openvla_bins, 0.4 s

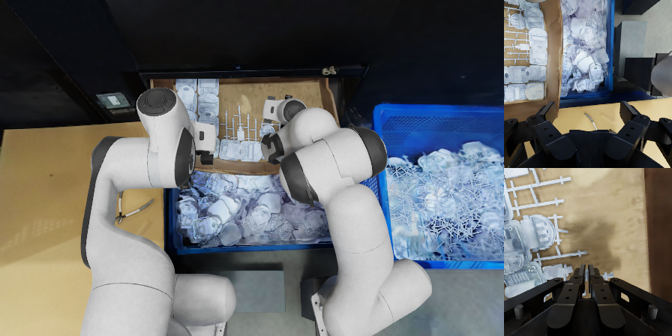R 124 -212 1343, 0 -15 99, 15 -98 -15, 5. L -163 -2 926, 2 36 93, 1 93 -36, 85. Camera 1622, -1 -35 -94

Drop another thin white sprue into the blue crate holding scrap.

128 128 128 128 128 128 1 128 128 128 128 128 128 255
